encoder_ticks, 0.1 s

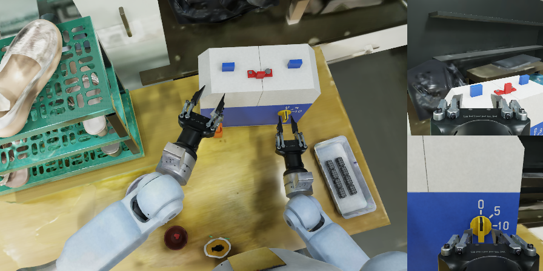R joints -88 72 16 109 14 6 31, 444 -264 134, 96 -20 -18, -20 -98 0, 34. L joints 25 -43 27 -128 -61 21 -31, 493 -39 366, 76 -61 -22, -62 -78 1, 52. Camera 170 71 1178, 26 -7 -96, -26 -97 0
1045,2862,2226,3283,2207,2121,2398,34,2336,1554,2359,588,1358,2287,1696,52

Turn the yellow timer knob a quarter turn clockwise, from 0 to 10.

1054,2862,2226,3278,2210,2121,2394,34,2336,1554,2359,588,1358,2287,1696,52
